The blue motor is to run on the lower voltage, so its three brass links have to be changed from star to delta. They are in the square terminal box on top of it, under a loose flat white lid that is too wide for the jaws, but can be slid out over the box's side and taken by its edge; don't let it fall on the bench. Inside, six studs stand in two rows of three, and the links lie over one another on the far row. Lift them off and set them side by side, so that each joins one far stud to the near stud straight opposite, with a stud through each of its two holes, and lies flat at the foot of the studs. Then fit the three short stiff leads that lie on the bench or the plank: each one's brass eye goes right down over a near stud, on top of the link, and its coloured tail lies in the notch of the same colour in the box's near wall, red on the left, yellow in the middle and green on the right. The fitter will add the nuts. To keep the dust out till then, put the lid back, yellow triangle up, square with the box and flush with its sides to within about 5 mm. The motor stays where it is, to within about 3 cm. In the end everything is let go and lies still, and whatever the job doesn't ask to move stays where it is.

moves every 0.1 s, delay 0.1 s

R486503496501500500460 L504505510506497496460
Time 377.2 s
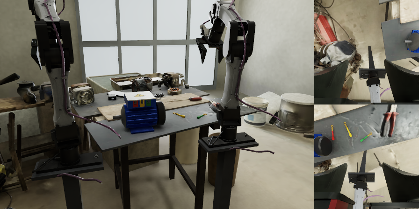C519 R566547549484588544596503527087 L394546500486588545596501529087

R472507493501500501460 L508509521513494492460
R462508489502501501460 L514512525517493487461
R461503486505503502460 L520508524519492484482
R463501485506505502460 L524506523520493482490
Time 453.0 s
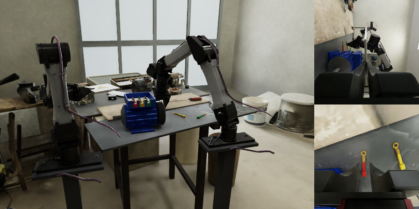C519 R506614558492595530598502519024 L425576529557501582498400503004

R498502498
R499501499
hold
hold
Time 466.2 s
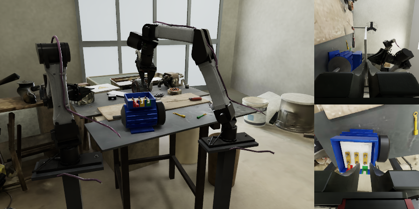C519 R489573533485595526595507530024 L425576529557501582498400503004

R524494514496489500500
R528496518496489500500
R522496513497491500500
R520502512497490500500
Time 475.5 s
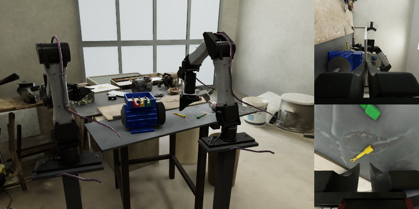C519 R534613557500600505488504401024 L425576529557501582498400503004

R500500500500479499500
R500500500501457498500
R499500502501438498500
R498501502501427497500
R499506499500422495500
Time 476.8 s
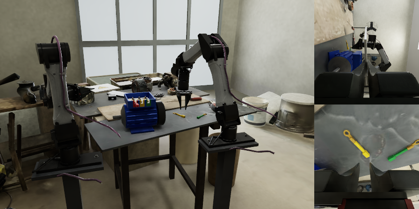C519 R536611557497600506597502523024 L425576529557501582498400503004

R497505503513459505500
R500503497516477509500
R499494494517485511500
R497492495518488513500
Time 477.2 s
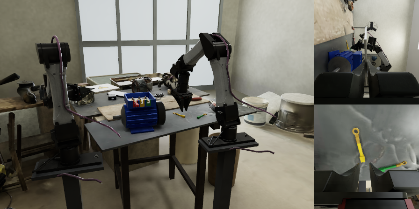C519 R536612558488597523586498551024 L425576529557501582498400503004

R495495493516489514500
R497498491515490514500
R496499492515491514500
R495499492515491513500
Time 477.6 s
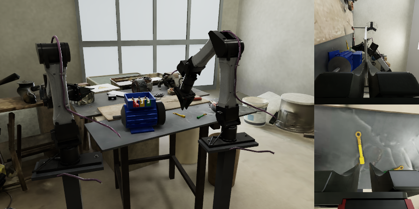C519 R536610559473585544584498555024 L425576529557501582498400503004

R495500491515490513500
R495501491515490513500
R495502491515490513500
R494506491509491509500
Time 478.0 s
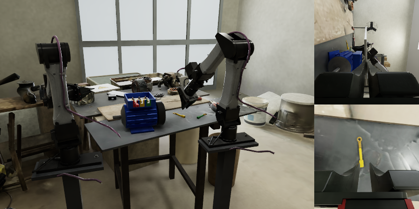C519 R537609559460568561582497557024 L425576529557501582498400503004

R494510490503491505500
R493511492501492502500
R494510494500493501500
R495510494499494501500
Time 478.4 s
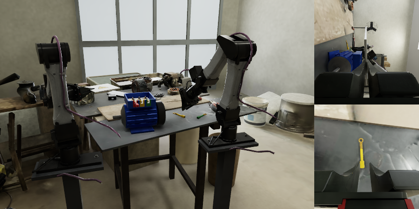C519 R537611557456564563581498559024 L425576529557501582498400503004

R495508495499494500500
R495508495499494500500
R495508495499494500500
R495508495498494500500
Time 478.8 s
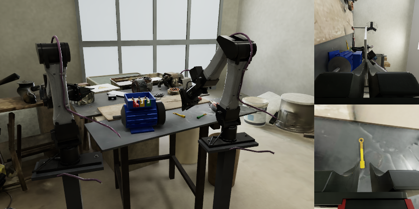C519 R537611557455563563581498559024 L425576529557501582498400503004

R495508495498494500500
R496507496498495500500
R497505497499497500500
R498503498
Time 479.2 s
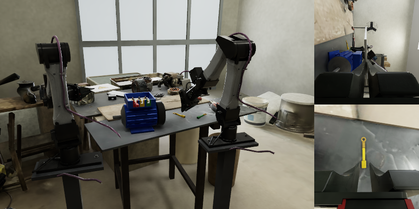C519 R536612556452564560578499563024 L425576529557501582498400503004

hold
hold
hold
hold
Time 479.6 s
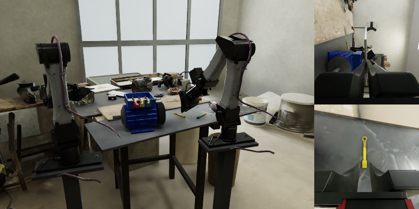C519 R535613556452564560578499563024 L425576529557501582498400503004

hold
R498503498499500499500
R495506496497500499500
R496509497497500498500
R497509498496500498500
R498506501498501498500
R498504502498501499500
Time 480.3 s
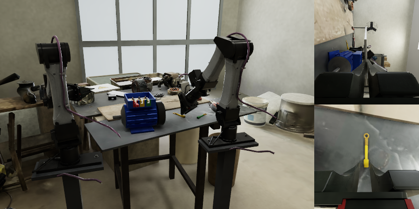C519 R535617555452567557577501564024 L425576529557501582498400503004

R498503503498501499500
R497502504
R497501505499501499500
R497500506
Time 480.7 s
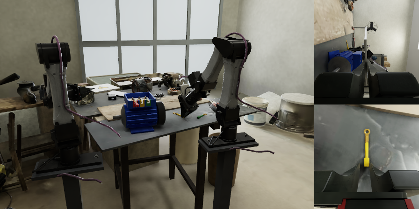C519 R536620554453570554577502564024 L425576529557501582498400503004

R496498507
R496497507
R497497506
R497497506
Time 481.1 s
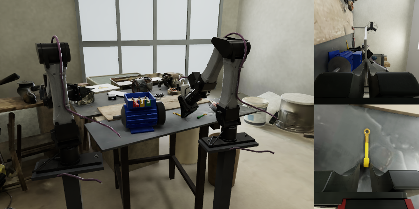C519 R535620554453570555577502564024 L425576529557501582498400503004

R497497506
R497497506
R497497504
R498497503
R499497502
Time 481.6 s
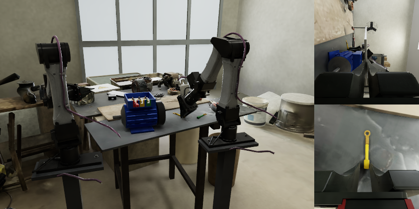C519 R534620555453570554577502564024 L425576529557501582498400503004

R500497503
R500497502
R499498502
hold
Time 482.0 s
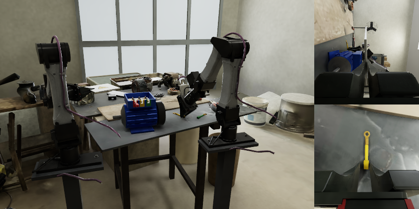C519 R534620555454570555577502563024 L425576529557501582498400503004

hold
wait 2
R500499500500500500476
R500499500500500500476
R500499500500500500487
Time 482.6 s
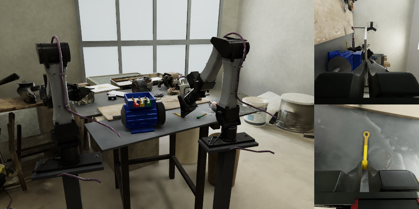C519 R534620555454570555577502563013 L425576529557501582498400503004

R500499500500500500487
R500499500500500500487
R499478499
R498456497
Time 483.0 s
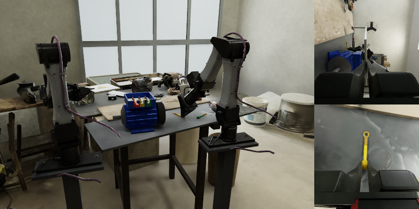C519 R535619554455572553578502563013 L425576529557501582498400503004

R487440491503503502490
R477432489507506504490
R472439481505509504490
R475446476503512503490
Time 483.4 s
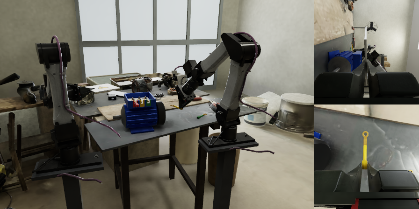C519 R528601547455572552577503563013 L425576529557501582498400503004

R476448477503515503490
R476446477504516504490
R475448477504518505490
R474451475504518505490
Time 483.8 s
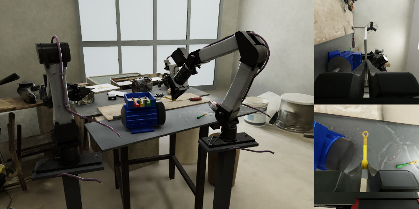C519 R519588537459573554581502559013 L425576529557501582498400503004

R475461476504518505490
R477471479504517505490
R479482482503517504490
R479491481502516503490
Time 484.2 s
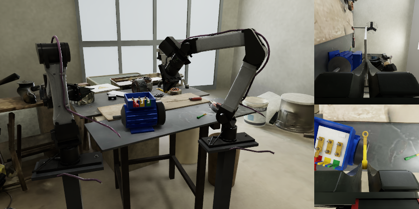C519 R508576524463571559587503550013 L425576529557501582498400503004

R476493479503515503490
R476495479503514504490
R475497479503514504490
R475498479503514504490
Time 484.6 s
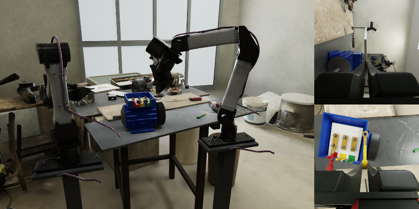C519 R499575513468572562590503543013 L425576529557501582498400503004

R473498479503514505490
R482498489503512505490
R484498492503511505490
R487499492503509504490
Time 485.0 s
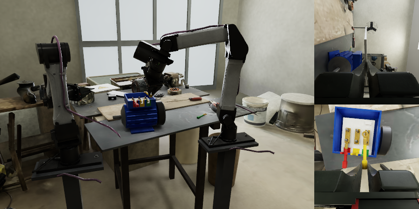C519 R493575506472571565594504535012 L425576529557501582498400503004

R484501490503507503490
R487502492503507502490
R490501495503506502490
R491500497503506502490
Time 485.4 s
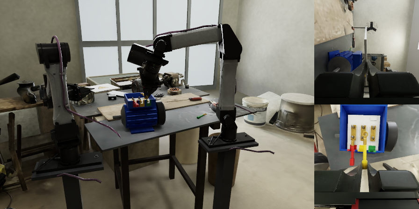C519 R488576501474571566595506531012 L425576529557501582498400503004

R495500500503504501490
R497503503503503501490
R499506504503503500490
R500509504503502500490
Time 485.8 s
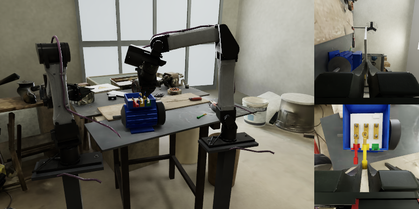C519 R486576499474570567595507529012 L425576529557501582498400503004

R500512504503502499490
R502513504503501498490
R504513504503501496490
R505512504503501496490
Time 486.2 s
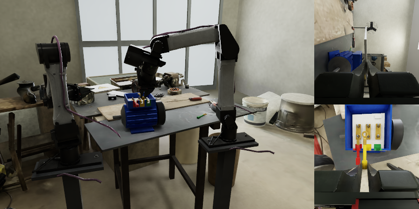C519 R485576499473570567595510528012 L425576529557501582498400503004

R505511504503501496490
R505511505503501497490
R505511505503501497490
R504508504503501497490
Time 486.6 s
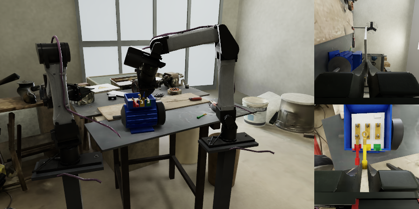C519 R486578500474569567596508528012 L425576529557501582498400503004

R502504503
R501502502
hold
hold
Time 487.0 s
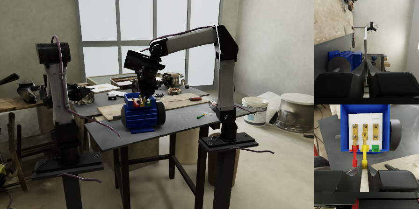C519 R486579500476568569596506528012 L425576529557501582498400503004

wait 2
R499503499499500499490
R499505499
R499508499500500497490
R499509499500500497490
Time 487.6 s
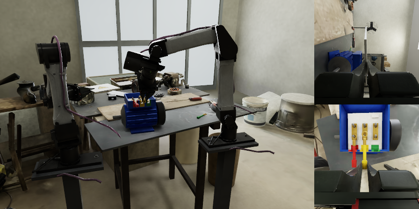C519 R486580500477569569596504528012 L425576529557501582498400503004

R499508499
R500507500500500497490
R500507500
R499508500499500497490
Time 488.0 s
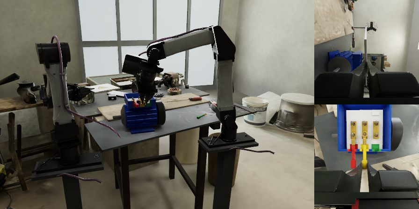C519 R486583500479569569596501528012 L425576529557501582498400503004

R500505500
R499502500
hold
hold
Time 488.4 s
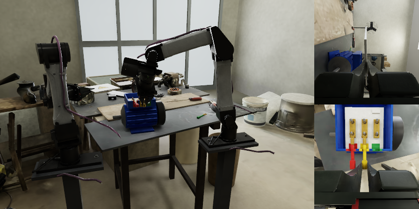C519 R486584500480569569596500528012 L425576529557501582498400503004

hold
R500499500499500500514
R500499500499500500512
R500499500499500500510
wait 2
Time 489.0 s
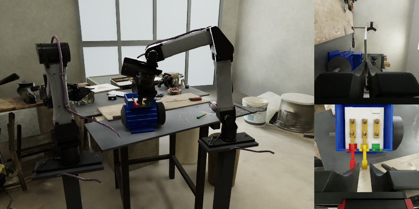C519 R486584500480570569596499528024 L425576529557501582498400503004

hold
R499487500499500505500
R499475499499500509500
R499464499500500513500
R499454500500500516500
R499453501500500516500
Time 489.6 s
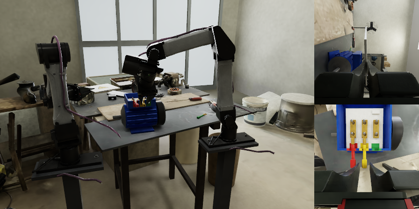C519 R486580500476569569596505528024 L425576529557501582498400503004

R500458501500500514500
R513472510500504509500
R526481519500508506500
R534486526500511504500
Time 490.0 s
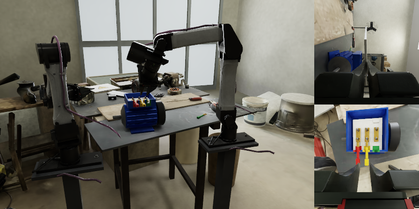C519 R488571502472567569596514526024 L425576529557501582498400503004

R540492529500513503500
R541497528500513502500
R541499527500513501500
R541501527500514501500
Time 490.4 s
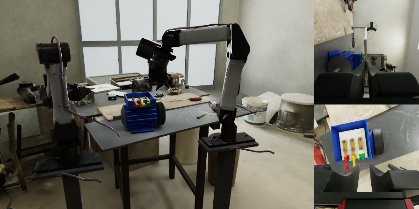C519 R500570511481567572598514512024 L425576529557501582498400503004

R540503526501514501500
R540506526501513501500
R540510525501513500500
R539512525501513500500
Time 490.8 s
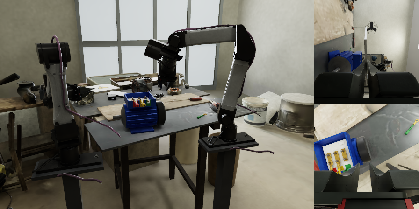C519 R512572520493567574599513497024 L425576529557501582498400503004

R537514524501513500500
R535518523501512500500
R534521521501512500500
R534523519500511499500
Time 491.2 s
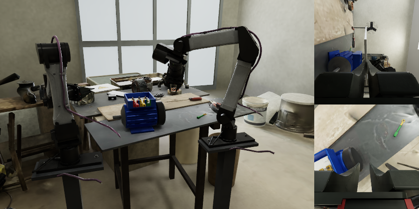C519 R522578529505567574597513481024 L425576529557501582498400503004

R534525519500511499500
R533525519500510499500
R533525517500510499500
R533525516500510499500
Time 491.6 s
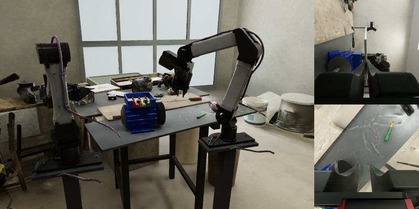C519 R532587536516567572594513467024 L425576529557501582498400503004

R533526517500510499500
R532526517499510498500
R532527516498510497500
R532530516498510497500
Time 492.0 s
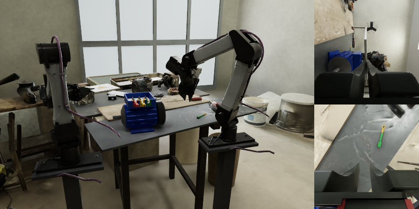C519 R542594544526566570588514454024 L425576529557501582498400503004

R532533514497510497500
R523524507497506497500
R520522505497505497500
R518520506498505498500
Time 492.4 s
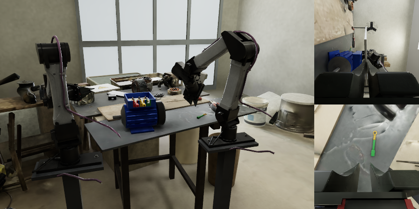C519 R549601549534567567583512446024 L425576529557501582498400503004

R520521506498506498500
R518520504498505498500
R515517503498504498500
R513515501498503498500
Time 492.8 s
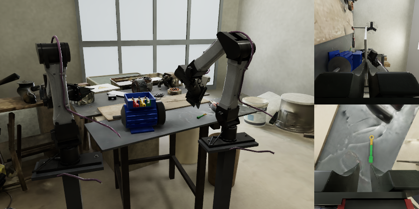C519 R554606552539567564579512440024 L425576529557501582498400503004

R511512500498502498500
R508512498
R506513497
R506514496
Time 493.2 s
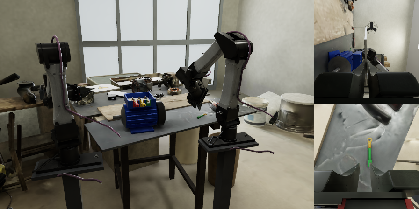C519 R555609554540567563578511438024 L425576529557501582498400503004

R506514495
R506512495
R505510495
R505507495
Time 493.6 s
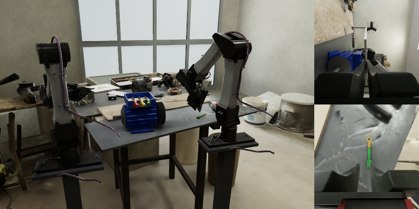C519 R556611554541567563578510438024 L425576529557501582498400503004

R504506496
R504506496
R504506496
R504505496
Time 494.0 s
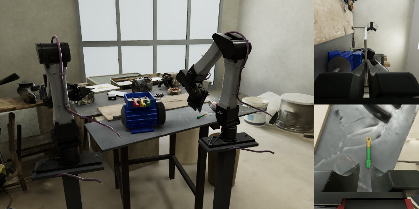C519 R556612553541567562578510438024 L425576529557501582498400503004

R502502498
hold
hold
hold
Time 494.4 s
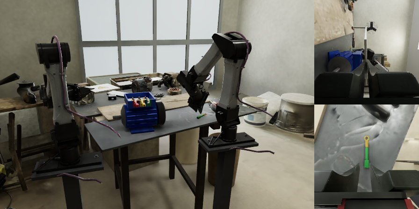C519 R557613552541567562578509438024 L425576529557501582498400503004

R500505499499500499500
R501509497497500498500
R501509497497500498500
R501509498497500498500
R500509499497500498500
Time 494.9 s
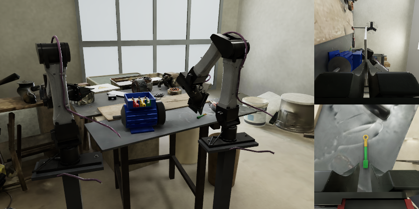C519 R557615552542568560578506438024 L425576529557501582498400503004

R500510499497500498500
R499506501
R498504502498500499500
R498505502
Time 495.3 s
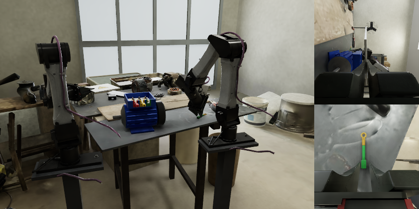C519 R558618551544569558578502438024 L425576529557501582498400503004

R498505503498500499500
R497501504
R496498505
R496498505
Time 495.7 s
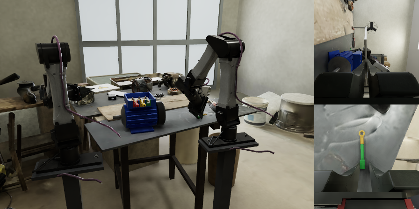C519 R558620550545570556578499438024 L425576529557501582498400503004

R496497505
R496498505
R496497505
R497498504
R498498503
R498498502
